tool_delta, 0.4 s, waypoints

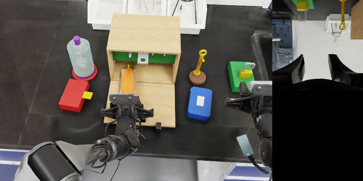R 319 596 421, 8 27 96, -100 1 8, 40. L -30 768 488, 2 41 91, -100 0 2, 51. Camera 816, 0 82 57, 100 0 0

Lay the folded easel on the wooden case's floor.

R500500500500500500501 L509490511505499503458
